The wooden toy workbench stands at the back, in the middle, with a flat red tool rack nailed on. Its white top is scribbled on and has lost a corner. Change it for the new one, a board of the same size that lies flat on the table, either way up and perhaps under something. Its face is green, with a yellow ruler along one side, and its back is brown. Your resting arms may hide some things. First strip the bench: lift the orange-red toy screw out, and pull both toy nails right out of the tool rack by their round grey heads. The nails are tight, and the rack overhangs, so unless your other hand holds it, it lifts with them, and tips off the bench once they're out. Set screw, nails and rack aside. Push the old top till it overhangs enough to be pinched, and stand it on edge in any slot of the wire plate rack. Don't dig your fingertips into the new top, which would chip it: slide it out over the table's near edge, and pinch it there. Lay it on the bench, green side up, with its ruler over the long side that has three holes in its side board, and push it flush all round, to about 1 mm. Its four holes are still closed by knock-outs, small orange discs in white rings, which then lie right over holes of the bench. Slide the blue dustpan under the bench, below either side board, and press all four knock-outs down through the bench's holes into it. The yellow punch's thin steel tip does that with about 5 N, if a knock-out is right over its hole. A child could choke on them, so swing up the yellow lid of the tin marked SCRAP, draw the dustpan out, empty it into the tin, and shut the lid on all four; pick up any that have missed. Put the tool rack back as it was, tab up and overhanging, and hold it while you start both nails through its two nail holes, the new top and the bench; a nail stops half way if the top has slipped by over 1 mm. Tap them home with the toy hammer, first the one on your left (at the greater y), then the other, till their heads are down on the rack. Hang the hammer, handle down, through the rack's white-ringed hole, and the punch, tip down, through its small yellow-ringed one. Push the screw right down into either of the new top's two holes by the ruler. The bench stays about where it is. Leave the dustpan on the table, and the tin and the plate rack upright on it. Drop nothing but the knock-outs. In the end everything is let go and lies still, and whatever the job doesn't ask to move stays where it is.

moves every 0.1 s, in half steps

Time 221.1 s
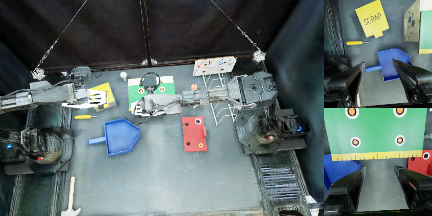C565 R482712345499595532600498506058 L423698346498595531600501506058

R500496500
R498494500
R498494502
R498496500
R498494502
R498496502
R498496500
R498496500
R498496502
R498494502
R498494502
R498496502
R498496500
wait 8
R502514500
R500528500
R500532502
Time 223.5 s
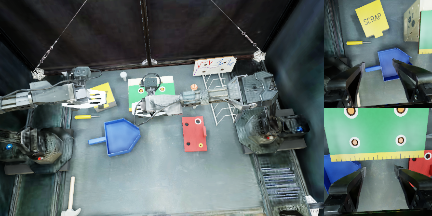C565 R482714345498595532600500506058 L423698346498595531600501506058

R499534506
R499524520
R500518530
R499516536
R499516533
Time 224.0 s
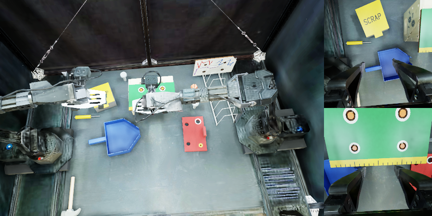C565 R482715349497595532600501506058 L423698346498595531600501506058

R500516528
R499514524
R499514520
R499514518
R497514519
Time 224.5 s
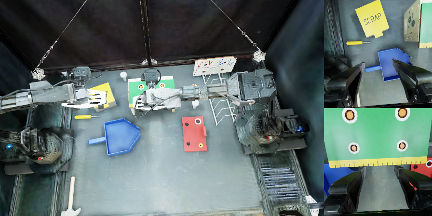C565 R482716352497595532600501506058 L423698346498595531600501506058

R497514521
R497512523
R496510517
R495510511
R495510507
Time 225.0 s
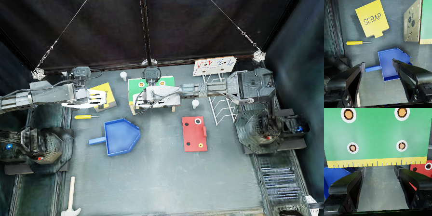C565 R482716355498595532600500505059 L423698346498595531600501506058

R495510505
R495510505
R495510505
R495510505
R495510505
R495510505
R494504503
R496502503
hold
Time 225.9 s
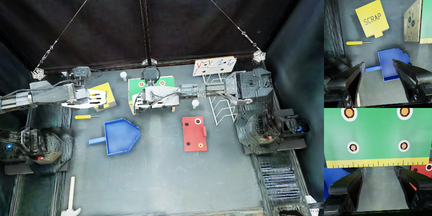C565 R482717355499595532600499506059 L423698346498595531600501506058

hold
R499502504
R495500511500498500500
R495500511500496500500
R496500513
R497500508
R497500505
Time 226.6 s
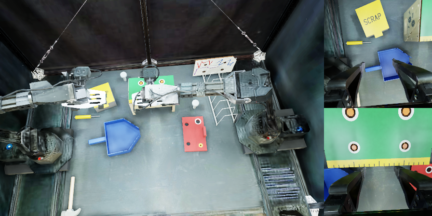C565 R481717357498595532600499508059 L423698346498595531600501506058

R498500502
hold
hold
R500500502500498500500
R498500502500496500500
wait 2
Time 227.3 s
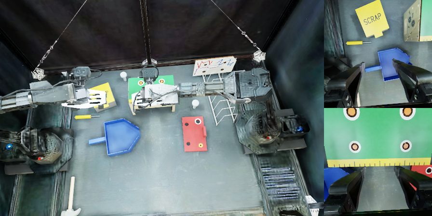C565 R481717357498595532600499509059 L423698346498595531600501506058

hold
hold
hold
R501500496500500500460
R503500490500500500460
R503498477500500500460
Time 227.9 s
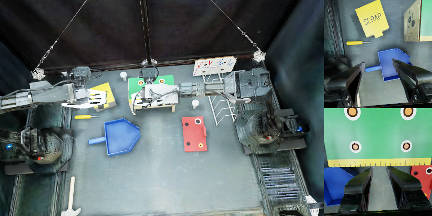C565 R481717357497595532600500510019 L423698346498595531600501506058

R505498465500500500474
R503462461500500498489
R502428457
R499412468498486502500
R501412478499474504500
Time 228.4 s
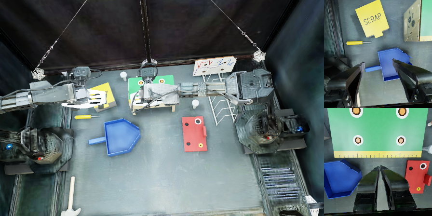C565 R481710354499595532599497511000 L423698346498595531600501506058

R504430487499462504500
R505446493499458504500
R508460499499456504500
R515474504498456502500
R517482508498456502500
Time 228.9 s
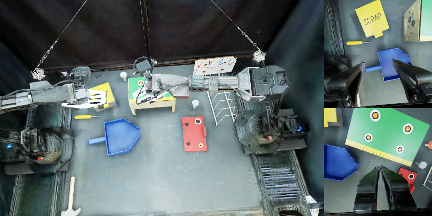C565 R482700355486595529588499547000 L423698346498595531600501506058

R517482508498456502500
R520486509498458502500
R522488513498458502500
R523494517498456502500
R523496519498456502500
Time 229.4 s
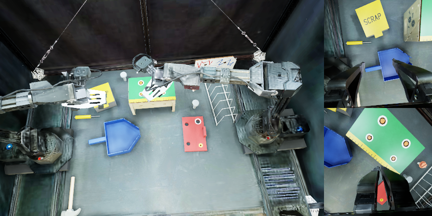C565 R485698360476594523566498575000 L423698346498595531600501506058

R525500521496456503500
R527504520496458501500
R530508526496458503500
R533512530496458503500
R535516535496458503500
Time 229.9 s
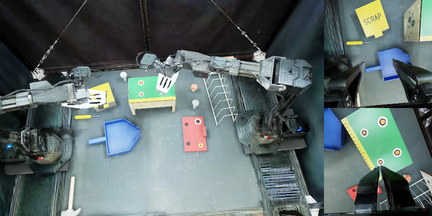C565 R491700369470594513535498594000 L423698346498595531600501506058

R538520537496458501500
R542526542496460501500
R543530544494464503500
R533524530494476503500
R526520525494482503500
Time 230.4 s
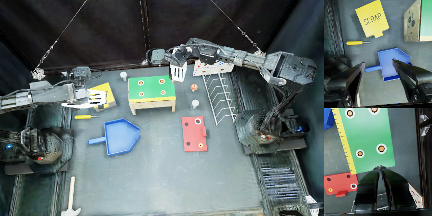C565 R500705381467594504506498600000 L423698346498595531600501506058

R523520517494482501500
R522522515494484501500
R518522510494490501500
R513522504494494499500
R508522499494494499500
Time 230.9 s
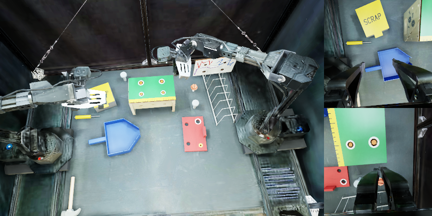C565 R504707387466594501496497600000 L423698346498595531600501506058

R508522497494494499500
R508522497492496499500
R508520497492496499500
R507520495494496499500
R507520493494496499500
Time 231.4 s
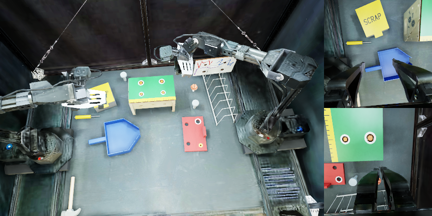C565 R506709389466594500491497600000 L423698346498595531600501506058

R505520493494496499500
R501516492494500499500
R500514488494500499500
R498512484494500499500
R498512484494500499500
R498512484494500499500
R498512484494500499500
R498512484494500499500
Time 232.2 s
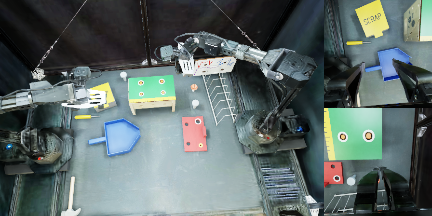C565 R507709390466594499490497599000 L423698346498595531600501506058

R498512484494500499500
R498510486494500499500
R498506488
R499504492
R497502494
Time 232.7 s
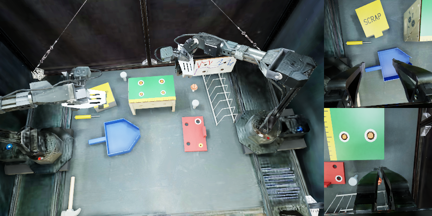C565 R507711389466594497491500600000 L423698346498595531600501506058

R497502494
R499502494
R499500494
R499500494
R497500494
R497500494
R497500494
R497500494
R497500494
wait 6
R504512501
R506522501
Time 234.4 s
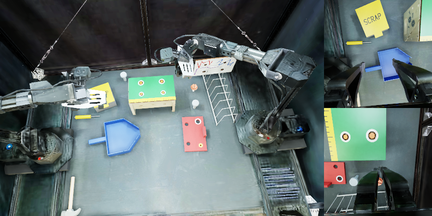C565 R507712388466594496491500600000 L423698346498595531600501506058

R505518503
R503520504
R503520504
R503520504
R498514502
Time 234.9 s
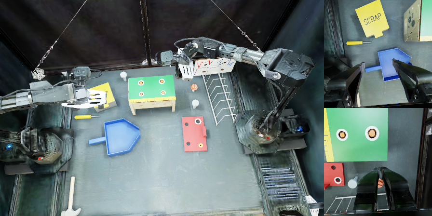C565 R507716388466594496491501600000 L423698346498595531600501506058

R492512503
R492508503
R488504502
R484498500
R486496504
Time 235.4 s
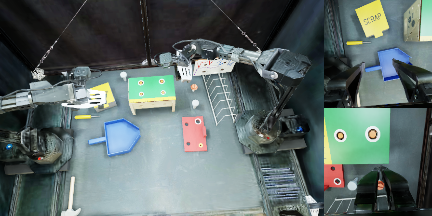C565 R506718387467594495490502600000 L423698346498595531600501506058

R489492506
R491490507
R491490509
R493490509
R493492507
R493492507
R493492507
R493492507
R493492507
R493492507
R493492507
R493492507
R495494507
R497496505
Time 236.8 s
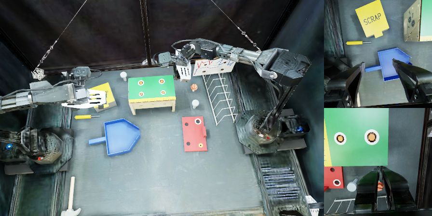C565 R505717388467594496490501600000 L423698346498595531600501506058

R498496502
hold
hold
hold
hold
hold
R498498500
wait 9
R498500500
hold
hold
hold
hold
hold
hold
hold
R504500501 L499516490502516500491
R510500501 L499532482504532497491
R522502501 L498540474506544497495
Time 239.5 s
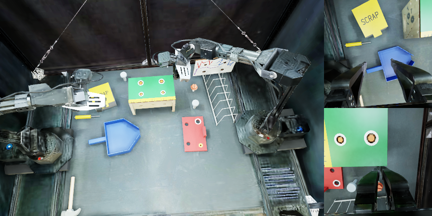C565 R505717388466594496490500600000 L423701344502595533600500495051

R533500501 L500542470507548495500
R533476503 L498542472507548495500
R527454508 L498540472505548495500
R521446505500512500500 L498538474506546497500
R513442508502520502500 L498538474506546497500
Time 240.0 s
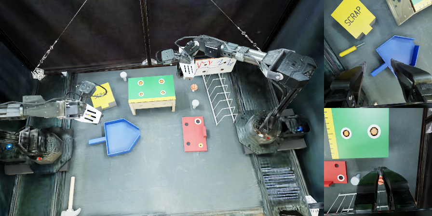C565 R509712387467594496494502600000 L422709339517593533592497461050

R513448504502530502500 L498540474506548497500
R514454498502536502500 L498538474505548495500
R519462491502538502500 L498538472505546495500
R522468485502538500500 L500540472505546495500
R531480479502540498500 L500540470505548495500
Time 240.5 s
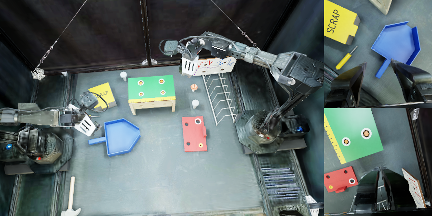C565 R511703386467594507524502597000 L422717334532590529572497431050

R533486477502542498500 L500540470503546495500
R535490475502540498500 L498540470503546495500
R537492476502540498500 L498542470504546497500
R539496474502540498500 L498542470503544495500
R540498472502540498500 L498544470503544495500
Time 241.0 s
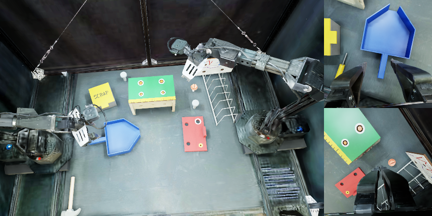C565 R517700381471594517556502583000 L422725328543588519541499409050

R542500472502540498500 L498544472503542495500
R544500471501540496500 L496546472501540496500
R546504471501540496500 L495532480500522498500
R546504471501540496500 L495518491498506498500
R546504471501540496500 L495510495
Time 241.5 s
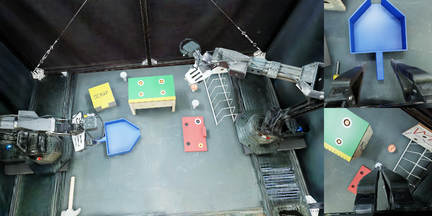C565 R524699375478594524579503561000 L422731325549586511521501402050

R548506471501540494500 L497508496
R548506471501540494500 L498508498
R550506471501542494500 L498508498
R546506471501538494500 L496508499
R543506478501532494500 L496506499
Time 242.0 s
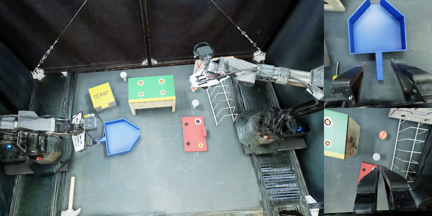C565 R533698367489595530596503529000 L422731324550586511521501402050

R538506482501526494500 L496506499
R527508494503514493500 L496508499
R523508495503512493500 L496508499
R523508495503512493500 L496508499
R523508495501512494500 L496506499
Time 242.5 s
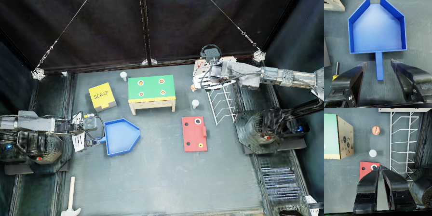C565 R537697364493595531599502515000 L422731324549586511521501402050

R521508495501512494500 L496506499
R521506495501512496500 L496508499
R521508495501510494500 L496508499
R520508497503510493500 L496508499
R516510502503506493500 L496506499
